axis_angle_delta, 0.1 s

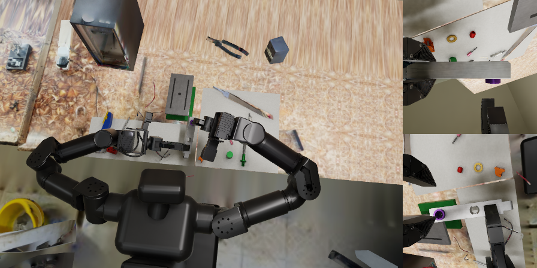R 374 -104 211, 30 32 -90, 9 93 37, 51. L 290 -43 128, 8 -93 -36, -31 -37 88, 26. Camera -20 -146 1445, 28 3 -96, 13 -99 0

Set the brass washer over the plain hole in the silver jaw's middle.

right position: 0.0 -1.0 -1.0; rotation: -0.09 0.58 -0.81 4.3; gripper: 5.2
left position: 0.0 0.0 0.0; gripper: 0.0
